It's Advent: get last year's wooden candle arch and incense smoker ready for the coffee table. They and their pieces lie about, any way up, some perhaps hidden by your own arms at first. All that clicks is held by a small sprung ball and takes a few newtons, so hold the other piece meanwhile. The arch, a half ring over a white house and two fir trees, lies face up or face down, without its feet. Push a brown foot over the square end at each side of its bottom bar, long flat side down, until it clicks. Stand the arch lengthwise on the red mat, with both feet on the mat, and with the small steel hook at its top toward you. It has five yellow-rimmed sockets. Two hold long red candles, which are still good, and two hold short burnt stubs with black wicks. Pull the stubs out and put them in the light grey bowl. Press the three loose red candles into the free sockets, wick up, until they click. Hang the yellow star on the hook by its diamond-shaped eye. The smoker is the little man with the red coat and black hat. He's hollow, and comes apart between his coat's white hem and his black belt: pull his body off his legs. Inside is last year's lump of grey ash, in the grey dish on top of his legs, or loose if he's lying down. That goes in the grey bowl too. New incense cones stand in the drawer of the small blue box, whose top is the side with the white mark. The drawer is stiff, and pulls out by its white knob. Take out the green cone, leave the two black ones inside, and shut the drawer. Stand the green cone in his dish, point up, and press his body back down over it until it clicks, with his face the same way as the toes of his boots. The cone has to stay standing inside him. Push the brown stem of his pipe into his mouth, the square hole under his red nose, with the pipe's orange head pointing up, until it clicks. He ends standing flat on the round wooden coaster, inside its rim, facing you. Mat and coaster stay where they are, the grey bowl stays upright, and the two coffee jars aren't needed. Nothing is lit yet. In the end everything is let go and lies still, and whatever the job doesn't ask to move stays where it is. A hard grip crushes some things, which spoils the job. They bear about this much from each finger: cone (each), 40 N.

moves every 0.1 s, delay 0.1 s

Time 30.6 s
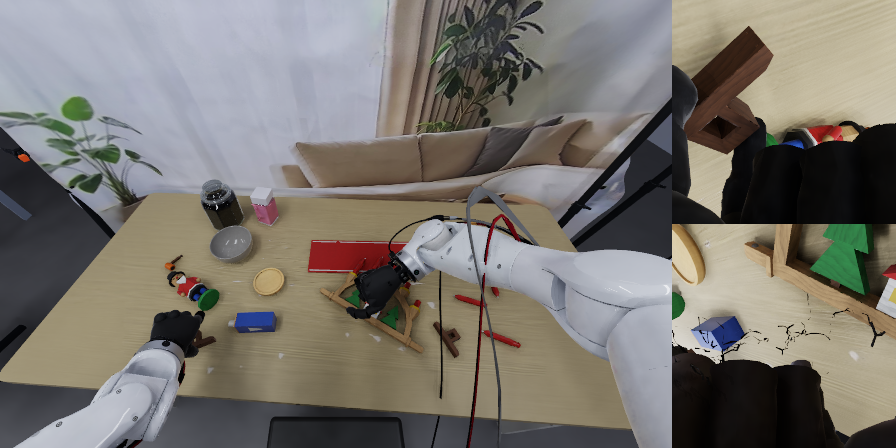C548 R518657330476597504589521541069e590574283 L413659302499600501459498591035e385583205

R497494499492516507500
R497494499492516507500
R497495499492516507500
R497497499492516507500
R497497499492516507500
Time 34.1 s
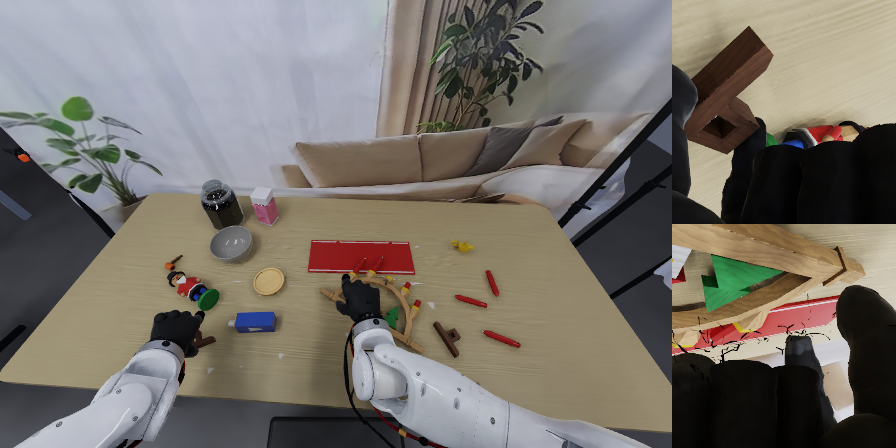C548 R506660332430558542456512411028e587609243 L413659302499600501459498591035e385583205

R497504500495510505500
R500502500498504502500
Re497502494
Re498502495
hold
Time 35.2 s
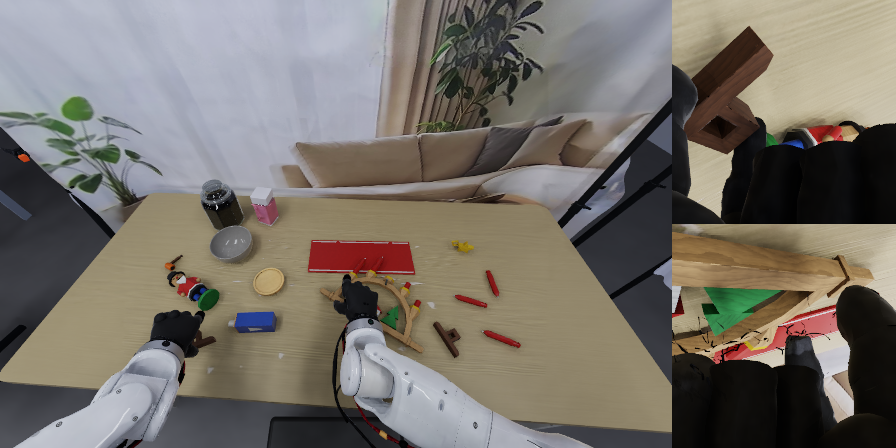C548 R505664332432557546447505416028e580613239 L413659302499600501459498591035e385583205

R499520503
R499514502
R499509501
R499504501499501500475
R499502501499501500475e494503495
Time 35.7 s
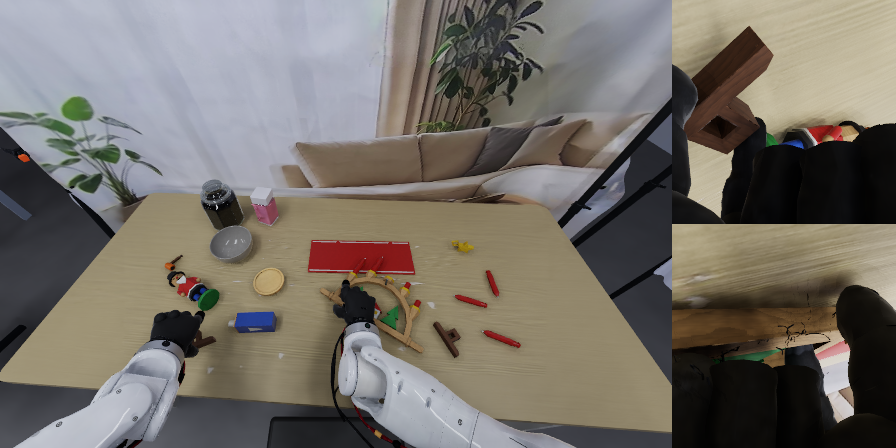C548 R504672333432557546446504416021e576615239 L413659302499600501459498591035e385583205

R500501501500500500491e495502494
R501502500500500500491
R501502500500501500491
hold
R501494499497500504491
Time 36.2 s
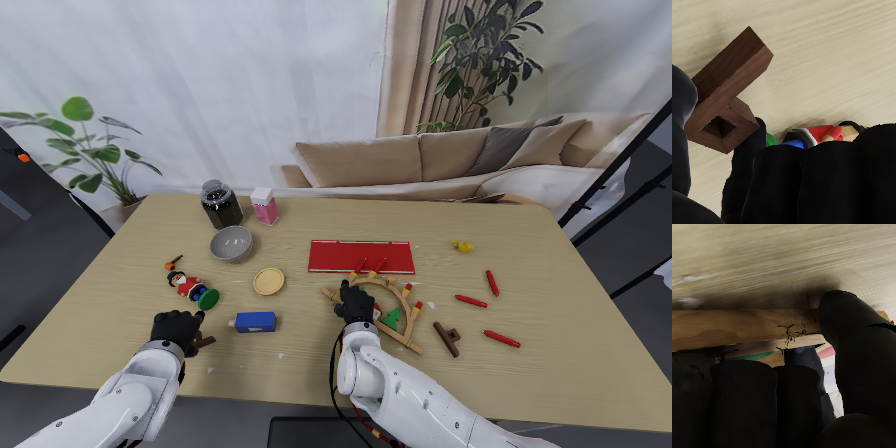C548 R504672334433557547445505416015e576615238 L413659302499600501459498591035e385583205

R501486499496499508491
R502480499496499510491
R501478500496499510491
R500477500497499510491
R500477500497499510491
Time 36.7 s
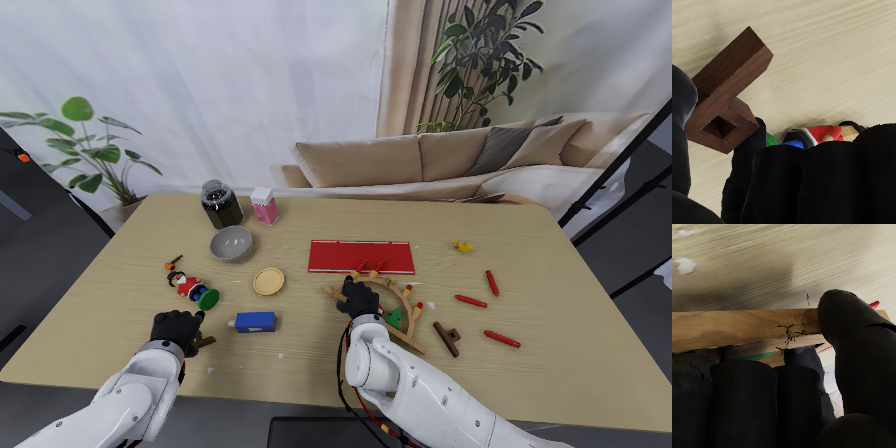C548 R505664333423549541447489416015e581613236 L413659302499600501459498591035e385583205

R501478500497499511491
R501478501497500511491e507498491
R500486501498500506491e502500493
R500493501
R499497500
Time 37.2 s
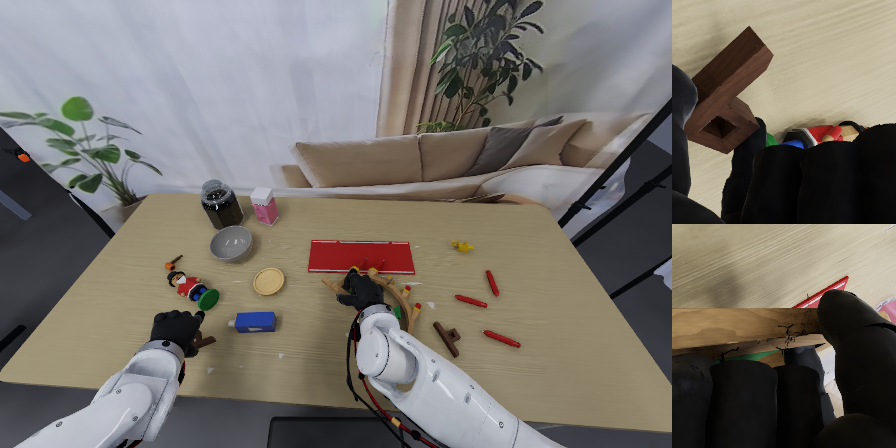C548 R505657333418541539450478416015e584612234 L413659302499600501459498591035e385583205

R499497500
R499498500
R499498500
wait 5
L512491508498504493490
L524482517497507486490
L527473525498508484490
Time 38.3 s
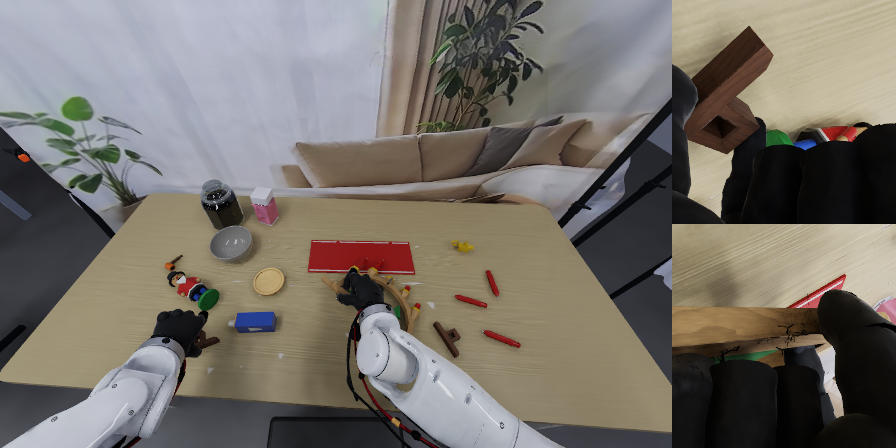C548 R505657333417541539450478416015e584612234 L417658303507600498463505593035e385583206

L527473525498508484490
L525476524498508485490
L524480523498507485490
L513488516499504491490
L515491516498504491490
